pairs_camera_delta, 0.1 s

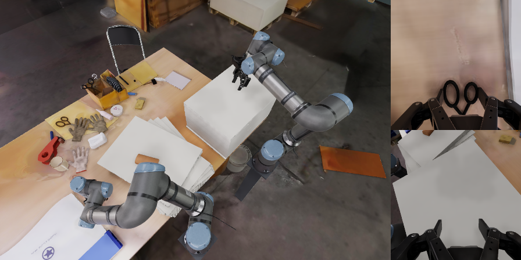R 250 -270 1296, -31 69 65, -31 -72 62, 76. L -579 428 1312, 1 52 85, -74 58 -35, 71. Camera 1351, 0 -52 -85

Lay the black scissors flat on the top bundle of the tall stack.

R: position x=+0 y=+0 z=+0 grip=-1 | L: position x=+0 y=-8 z=-12 rotation rx=+0.0 ry=-0.1 rz=+0.1 grip=-40
